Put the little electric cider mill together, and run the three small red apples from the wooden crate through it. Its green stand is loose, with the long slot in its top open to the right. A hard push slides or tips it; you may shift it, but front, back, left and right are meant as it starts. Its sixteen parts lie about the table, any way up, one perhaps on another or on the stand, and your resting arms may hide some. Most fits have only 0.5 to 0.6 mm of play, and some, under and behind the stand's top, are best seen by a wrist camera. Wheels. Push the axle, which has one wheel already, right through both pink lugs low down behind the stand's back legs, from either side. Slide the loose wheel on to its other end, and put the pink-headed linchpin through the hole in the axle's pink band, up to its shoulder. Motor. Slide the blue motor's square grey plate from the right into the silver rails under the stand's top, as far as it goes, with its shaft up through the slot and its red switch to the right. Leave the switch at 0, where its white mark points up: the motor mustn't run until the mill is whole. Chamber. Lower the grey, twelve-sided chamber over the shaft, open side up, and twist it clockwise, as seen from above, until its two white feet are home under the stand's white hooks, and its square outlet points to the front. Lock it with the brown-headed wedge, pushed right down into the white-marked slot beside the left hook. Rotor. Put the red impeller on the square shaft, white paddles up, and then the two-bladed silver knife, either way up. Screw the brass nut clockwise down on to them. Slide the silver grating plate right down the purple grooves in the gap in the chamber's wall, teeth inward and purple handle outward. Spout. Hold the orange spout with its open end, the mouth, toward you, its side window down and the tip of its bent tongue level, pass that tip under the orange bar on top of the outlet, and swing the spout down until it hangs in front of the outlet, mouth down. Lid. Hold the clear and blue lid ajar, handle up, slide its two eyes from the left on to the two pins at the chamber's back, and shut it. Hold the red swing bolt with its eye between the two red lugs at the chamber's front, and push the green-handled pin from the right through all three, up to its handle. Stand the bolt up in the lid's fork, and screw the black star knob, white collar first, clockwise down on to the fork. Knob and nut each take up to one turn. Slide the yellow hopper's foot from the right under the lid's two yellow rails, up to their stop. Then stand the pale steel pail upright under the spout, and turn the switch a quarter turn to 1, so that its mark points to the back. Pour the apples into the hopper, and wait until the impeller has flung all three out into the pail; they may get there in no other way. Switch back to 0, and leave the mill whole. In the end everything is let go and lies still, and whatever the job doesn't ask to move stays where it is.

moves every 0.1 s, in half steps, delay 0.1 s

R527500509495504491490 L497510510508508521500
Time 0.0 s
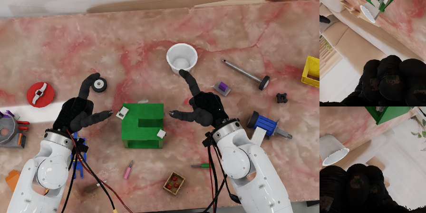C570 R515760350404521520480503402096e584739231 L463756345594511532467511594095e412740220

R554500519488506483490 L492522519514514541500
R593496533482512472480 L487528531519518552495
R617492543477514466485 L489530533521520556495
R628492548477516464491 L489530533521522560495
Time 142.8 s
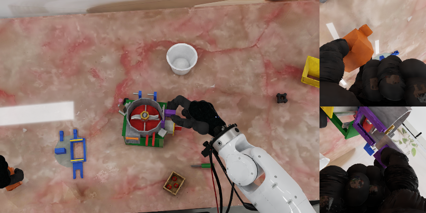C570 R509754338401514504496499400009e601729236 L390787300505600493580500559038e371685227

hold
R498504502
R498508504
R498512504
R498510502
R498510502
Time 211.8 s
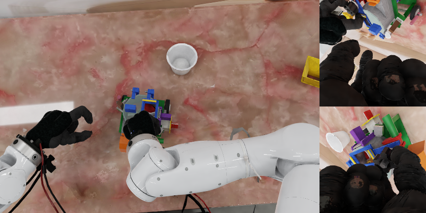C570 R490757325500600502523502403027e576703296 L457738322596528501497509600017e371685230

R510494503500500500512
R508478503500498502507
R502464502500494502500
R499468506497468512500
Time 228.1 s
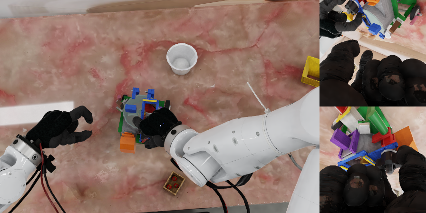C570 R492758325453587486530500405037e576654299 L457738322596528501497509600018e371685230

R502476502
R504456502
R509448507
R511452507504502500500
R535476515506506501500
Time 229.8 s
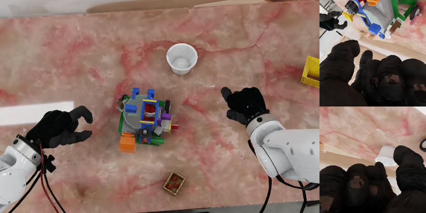C570 R555762349459589521500523403031e607658279 L457738322596528501497509600018e371685230

R631536542512520495500
R631536542511520495500
R629536542511518495500
R629534544512518495500e515552487
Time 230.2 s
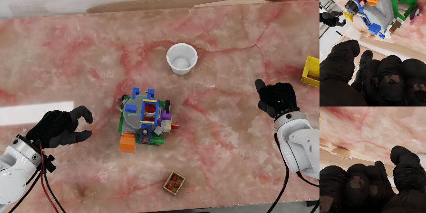C570 R580768358464587534488531406027e611666276 L457738322596528501497509600018e371685230

R629534542512520495500e511558491
R631536540512520495494
R627536540512518495494
R617536537511516495500
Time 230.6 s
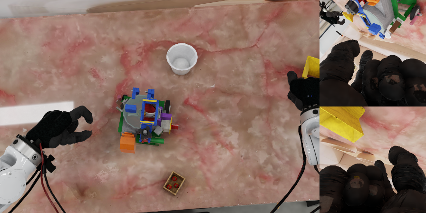C570 R605773367472584546476541412022e612676275 L457738322596528501497509600018e371685230

R605534536509514495500
R578526527507510495500
R552520519505506494500e488546503
R521514508e496526498
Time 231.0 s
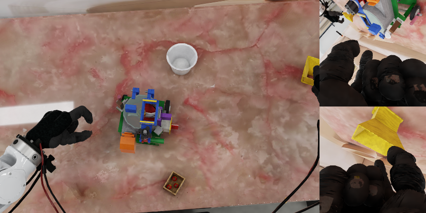C570 R624777374478582554470547417020e609686279 L457738322596528501497509600018e371685230

R508508501
R498504498
hold
hold
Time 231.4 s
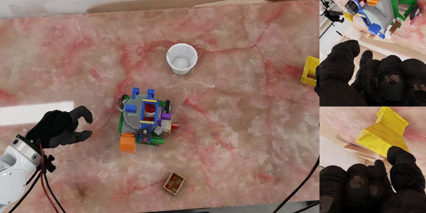C570 R626779374480581554469547417020e608689278 L457738322596528501497509600018e371685230

R499526510
R501552516502502500500
R497556514
R493548505
R496524504498500500489
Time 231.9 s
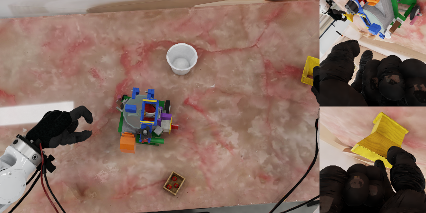C570 R627786377480581555468548418020e603697281 L457738322596528501497509600018e371685230

R490512503500500500489
R489504505
R489502505
R496500502500500500493
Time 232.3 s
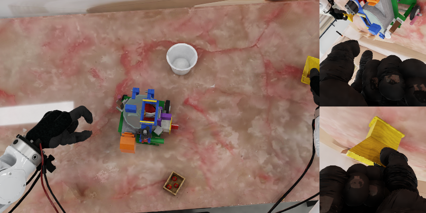C570 R625788378480581555468548418007e601700281 L457738322596528501497509600018e371685230

R498500502500500500493
hold
hold
hold
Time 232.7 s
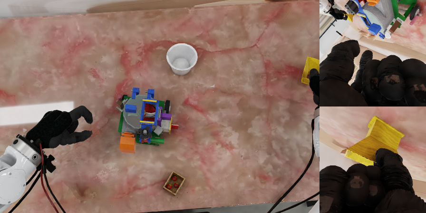C570 R625788378480581555468548418000e601699281 L457738322596528501497509600018e371685230

R498474500
R500446500
R506434503
R510438505
R504466502
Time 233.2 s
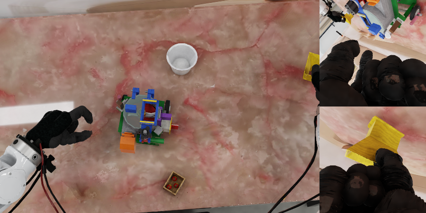C570 R624780378480581555469548418000e605692280 L457738322596528501497509600018e371685230

R504484500e513492487
R502498498e509500491
R506500497
R506502497
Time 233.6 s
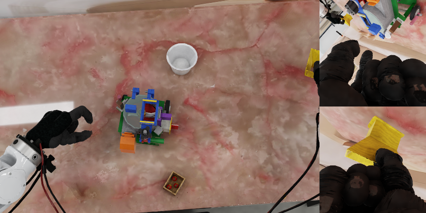C570 R624777378479581555469548418000e608689279 L457738322596528501497509600018e371685230

R504502496
R502500496
hold
hold
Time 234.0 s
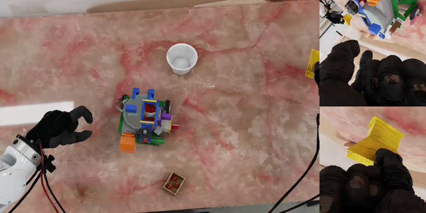C570 R625777378480581555468548418000e608689279 L457738322596528501497509600018e371685230

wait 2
R477490492500488500500
R453482484498476500500
R422466471500462500500
R403452465500452500500
